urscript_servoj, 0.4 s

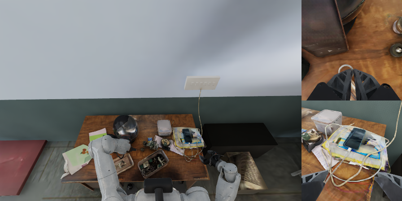R joints -111 -67 138 -113 -2 38 70, 354 -412 180, 74 30 -60, 38 -93 0, 79. L joints 152 71 -99 -98 -150 5 7, 455 218 63, 30 -7 -95, -23 -97 0, 2. Camera -71 31 1301, 68 -1 -74, -2 -100 0
servoj([-1.9433, -1.1617, 2.4057, -1.9771, -0.0378, 0.6564, 1.2264]) # right
rq_move(0) # right
servoj([2.6572, 1.2472, -1.7212, -1.7099, -2.6236, 0.0841, 0.1169]) # left
rq_move(250) # left

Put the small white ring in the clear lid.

servoj([2.4559, 1.2054, -1.6696, -1.9235, -2.6131, 0.0733, 0.1443]) # left
rq_move(255) # left
